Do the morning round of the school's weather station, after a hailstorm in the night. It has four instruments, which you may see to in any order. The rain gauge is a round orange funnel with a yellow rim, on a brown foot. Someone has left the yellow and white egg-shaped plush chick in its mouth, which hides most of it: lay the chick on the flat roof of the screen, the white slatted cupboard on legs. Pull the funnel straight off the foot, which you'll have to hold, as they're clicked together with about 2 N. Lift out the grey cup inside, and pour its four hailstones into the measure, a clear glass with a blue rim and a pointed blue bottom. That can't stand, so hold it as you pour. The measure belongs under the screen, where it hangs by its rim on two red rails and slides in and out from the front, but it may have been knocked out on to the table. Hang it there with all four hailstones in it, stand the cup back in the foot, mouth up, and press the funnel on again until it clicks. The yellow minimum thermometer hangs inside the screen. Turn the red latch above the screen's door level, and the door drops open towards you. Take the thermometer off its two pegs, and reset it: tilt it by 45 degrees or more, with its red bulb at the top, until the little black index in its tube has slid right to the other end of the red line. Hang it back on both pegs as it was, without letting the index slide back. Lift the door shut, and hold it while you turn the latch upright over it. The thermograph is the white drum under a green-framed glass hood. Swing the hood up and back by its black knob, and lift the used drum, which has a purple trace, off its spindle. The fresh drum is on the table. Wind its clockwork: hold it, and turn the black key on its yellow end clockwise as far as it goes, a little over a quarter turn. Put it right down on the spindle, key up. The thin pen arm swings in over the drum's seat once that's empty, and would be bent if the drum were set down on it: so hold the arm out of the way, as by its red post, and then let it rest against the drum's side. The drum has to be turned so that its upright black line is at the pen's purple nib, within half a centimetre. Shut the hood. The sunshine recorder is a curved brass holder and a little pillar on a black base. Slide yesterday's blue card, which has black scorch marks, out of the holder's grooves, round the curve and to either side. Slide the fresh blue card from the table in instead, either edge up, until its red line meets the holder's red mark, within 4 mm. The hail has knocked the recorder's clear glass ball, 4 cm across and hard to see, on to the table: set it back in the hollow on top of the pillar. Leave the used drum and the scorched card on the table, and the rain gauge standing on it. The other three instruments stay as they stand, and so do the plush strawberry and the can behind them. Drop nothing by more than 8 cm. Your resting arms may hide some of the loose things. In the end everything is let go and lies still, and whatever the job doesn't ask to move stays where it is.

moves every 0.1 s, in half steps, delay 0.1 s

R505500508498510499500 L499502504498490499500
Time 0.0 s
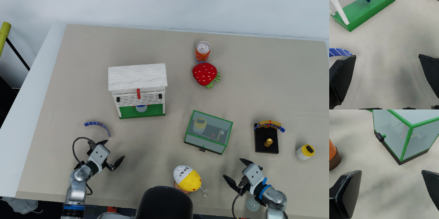C564 R556748311442544569575495566082e570726236 L453756331555545571575511435082e429734253

R511500517497518501500 L495502507499482497500
R523502536493538502460 L492504516496462494460
R534500551492554504460 L487506523496446494460
R538500559490566505460 L486508525492436493460
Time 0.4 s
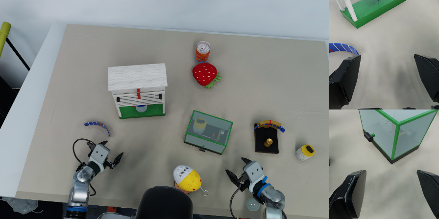C564 R559749316454546576584495554060e570728237 L452757334544544578584509447060e431736253

R540502558487570506469 L485510524491434495476
R543504557485570505481 L485512524491432495488
R544508555483568504493 L483514522489432494500
R542512552483568504500 L484514520489434494500
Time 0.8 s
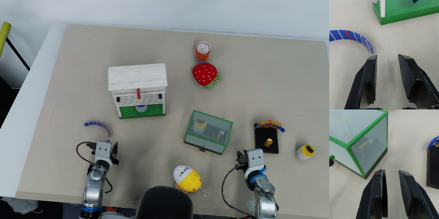C564 R567748327487549586599500515020e567734247 L450758339512546588599502485027e441743256

R543514550483568504500 L482514519491434496500
R544516548482570504500 L486512514492450499500
R546514549480570501500 L490510509493464502500
R548514548481568499500 L493508502494482504500
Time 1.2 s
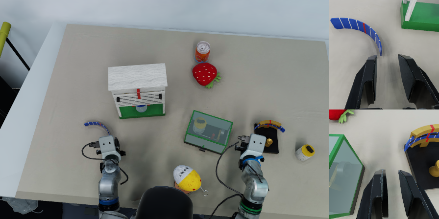C564 R573748338520555581596504473020e557740265 L447759343483549585598498521027e454748263

R551512547482568497500 L502504501497494501500
R538510536486552497500 L506500502
R526504529491538496500 L507498503
R513498516495520496500 L509498504
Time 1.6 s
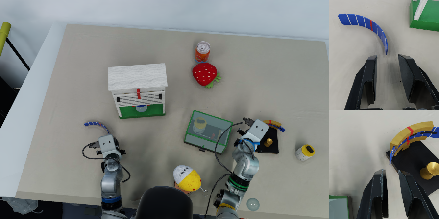C564 R581751345546562563580501440020e548737281 L446760343477551583596499527027e457749265

R501492513499508497500 L509498504
R496488509e506496502 L509498504
R493484512503496497500e507496503 L506498502
R487482517505494498500
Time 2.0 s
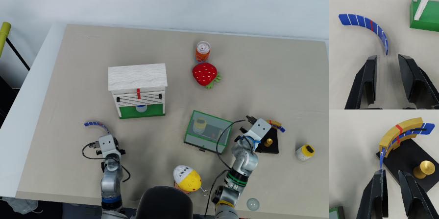C564 R584752345552564556574499433020e547736283 L446760343477551583596499527027e457749265

R484486515503492497500
R489486511503494497500
R493490508
R498492506
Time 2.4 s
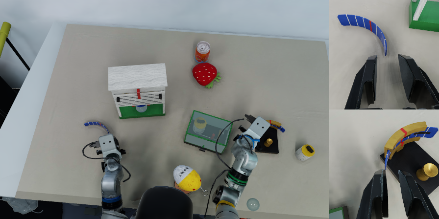C564 R583751346551563558576499435020e547736283 L446760343477551583596499527027e457749265

R499496504
hold
hold
hold
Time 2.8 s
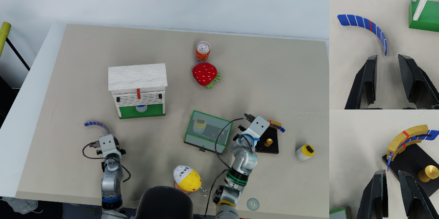C564 R582750347551562559576499435020e548735283 L446760343477551583596499527027e457749265

R505510508 L498504506500498500500
R508518518 L496506511501496503500
R514524525 L492516522
R519524524 L489522530
R517516513 L487520529
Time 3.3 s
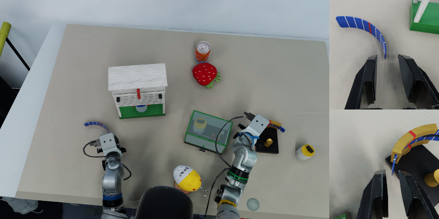C564 R583753350550563560577500436020e549735284 L446761345476550583596500528027e457748266

R511508506 L487516523
R506500500501502498495 L491510512502498501495
R507500498501502498495 L496506505502498501495
R504498500501502498494 L497500503502498501494
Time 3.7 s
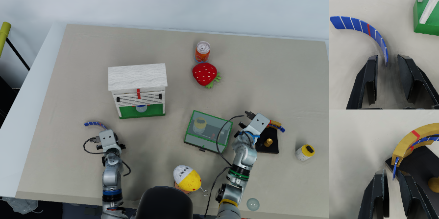C564 R584755352550563560577500436017e550734284 L445763349476550583596500528024e457748269

R504498500499502497494 L498504499498500499494
R503500497499502497494 L498504499498500499494
R503500499501502498495 L500502500500500500494
R500500500500500500495 L500500500500500500494
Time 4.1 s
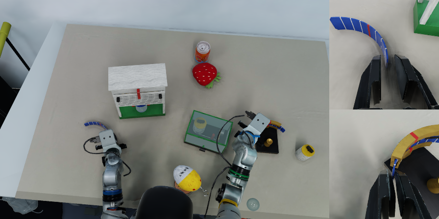C564 R585754352551562559576499435008e550734284 L445764349476550583596500528016e457748269

R500502500500500500495 L500500500500500500494
R498504499 L498502499500500500495
L500500500500500500495
L500500500500500500495
